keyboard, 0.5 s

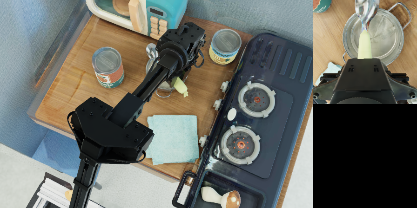R 42 715 309, -17 98 -13, 79 21 57, 21. Camera 771, 0 94 33, 100 0 0

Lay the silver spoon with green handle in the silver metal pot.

> f10 s1 x15
